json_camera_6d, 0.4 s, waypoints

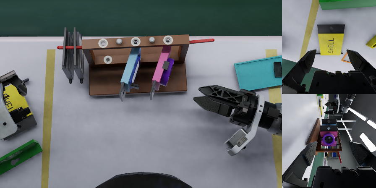R 113 3 776, -95 -29 7, -1 -21 -98, 81. L -271 19 819, 0 22 97, -89 44 -10, 82. Camera 847, -1 -22 -98
{"right": {"position": [0.113, 0.003, 0.776], "rotation": [-0.302, 0.932, -0.199, -0.009, -0.212, -0.977], "gripper": 0.081}, "left": {"position": [-0.271, 0.019, 0.819], "rotation": [0.455, 0.869, -0.197, -0.891, 0.442, -0.104], "gripper": 0.082}}

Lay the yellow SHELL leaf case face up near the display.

{"right": {"position": [0.113, 0.003, 0.776], "rotation": [-0.301, 0.932, -0.200, -0.010, -0.212, -0.977], "gripper": 0.082}, "left": {"position": [-0.268, 0.021, 0.832], "rotation": [0.454, 0.869, -0.199, -0.891, 0.444, -0.096], "gripper": 0.082}}
